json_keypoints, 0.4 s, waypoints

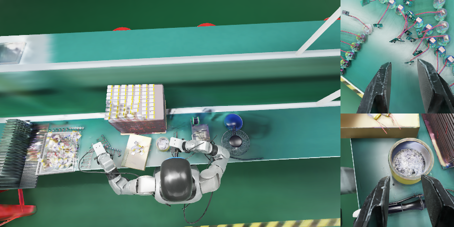R 203 20 122, 17 70 -70, 97 -24 0, 33. L 188 452 49, 37 43 -82, 51 -84 -21, 26. Camera 17 19 1101, 37 0 -93, -4 -100 -2
{"right": {"points": [182.2, -63.6, 205.1, 177.7, 26.4, 121.7, 228.7, 13.6, 121.6]}, "left": {"points": [143.6, 400.2, 148.1, 199.1, 433.0, 44.4, 176.0, 471.0, 54.0]}}

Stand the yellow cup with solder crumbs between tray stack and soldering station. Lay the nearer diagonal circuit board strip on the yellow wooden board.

{"right": {"points": [181.1, -8.4, 187.5, 172.1, 75.0, 97.9, 222.7, 64.3, 97.8]}, "left": {"points": [180.4, 347.4, 154.9, 224.5, 390.4, 49.5, 186.0, 413.9, 52.6]}}
